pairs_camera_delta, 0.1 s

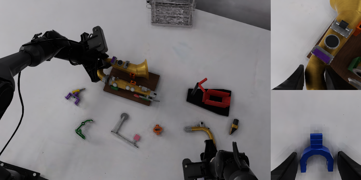R 215 245 855, -1 34 94, -8 -94 33, 51. L -97 -94 927, 58 11 81, 26 91 -32, 28. Camera 899, 0 -34 -94

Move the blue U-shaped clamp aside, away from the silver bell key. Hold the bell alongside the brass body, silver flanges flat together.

R: position x=-1 y=-4 z=-10 rotation rx=-0.2 ry=+0.8 rz=-0.3 grip=+1 | L: rotation rx=-0.1 ry=+0.0 rz=-0.1 grip=-28
